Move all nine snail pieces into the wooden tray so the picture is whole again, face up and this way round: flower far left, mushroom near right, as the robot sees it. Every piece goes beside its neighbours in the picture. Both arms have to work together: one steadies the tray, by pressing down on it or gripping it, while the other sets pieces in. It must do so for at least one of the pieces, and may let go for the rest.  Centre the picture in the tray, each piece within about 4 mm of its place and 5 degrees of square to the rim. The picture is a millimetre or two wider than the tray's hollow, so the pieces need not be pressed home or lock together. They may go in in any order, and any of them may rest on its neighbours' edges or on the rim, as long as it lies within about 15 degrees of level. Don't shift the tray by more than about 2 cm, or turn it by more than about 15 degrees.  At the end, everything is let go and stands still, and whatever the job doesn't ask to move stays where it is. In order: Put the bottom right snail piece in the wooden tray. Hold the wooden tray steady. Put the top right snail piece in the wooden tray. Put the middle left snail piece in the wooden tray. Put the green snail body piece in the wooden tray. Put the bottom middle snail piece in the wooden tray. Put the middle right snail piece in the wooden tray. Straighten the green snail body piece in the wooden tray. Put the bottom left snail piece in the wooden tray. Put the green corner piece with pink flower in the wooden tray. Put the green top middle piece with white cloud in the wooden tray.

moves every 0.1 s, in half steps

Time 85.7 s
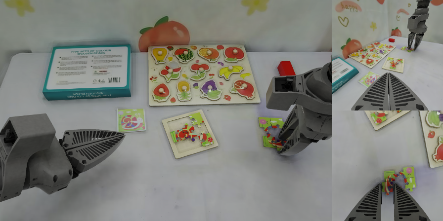C557 R575643321500600500519500598033e614520260 L485621312571548551558500419000e411578185

R496506500
R496506500
R496504500
R498504498500498500491
R498504498500498500491
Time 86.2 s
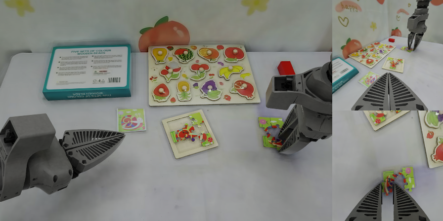C557 R575643322500600501519499598028e614520260 L485621312571548551558500419000e411578185

R496504496500498500494
R496504494
R498504494
R498504494
R498502494
R498498494
R498490494
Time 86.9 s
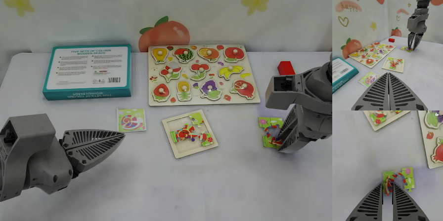C557 R575642322500600501519499598026e614520260 L485621312571548551558500419000e411578185

R498484494
R500476494
R500472494
R500478494
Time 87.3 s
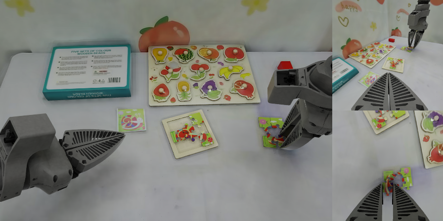C557 R575638322500600501518499598026e614518259 L485621312571548551558500419000e411578185

R502488494
R502498494
R500500494
R500500494
R500500494
R500500494
R500500494
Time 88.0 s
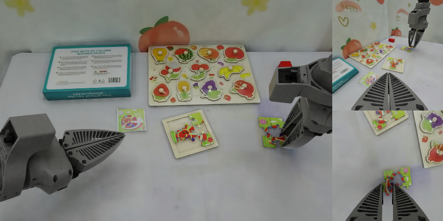C557 R575637322500600501518499598026e615517259 L485621312571548551558500419000e411578185

R500502494
R500502496
hold
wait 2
R490500503500496500500e494500506
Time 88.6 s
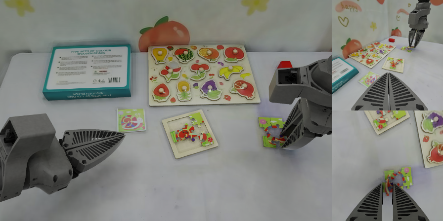C557 R574637321500600500518500598026e613517260 L485621312571548551558500419000e411578185

R457500512502484496500e471498520
R411500523506470492500e438498536
R366502524508460492500e409500547
R337504517510454493500e389502548
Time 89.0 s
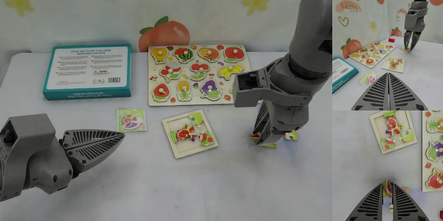C557 R556637324504600504498496600026e602517266 L485621312571548551558500419000e411578185

R323506504510450493500e381506541
R328508490510454495500e384510529
R355510480506462496500e405510518
R405506484506476498500e435508508
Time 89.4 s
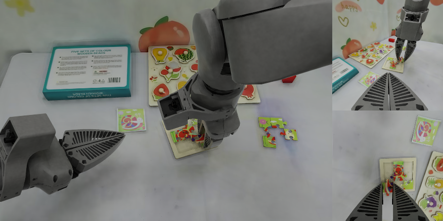C557 R527638322506599511471491595026e583518271 L485621312571548551558500419000e411578185

R454502493502488500500e472504502
R486500501
R494500504
R496500504
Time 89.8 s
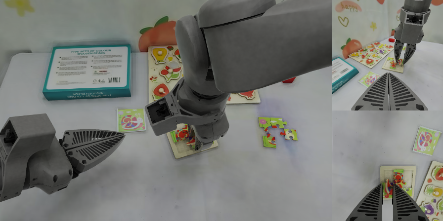C557 R524639321506599512468491594026e580518272 L485621312571548551558500419000e411578185

R496500504
R496500504
R496500504
R496500504
R496498502
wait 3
R496502500
R496506500
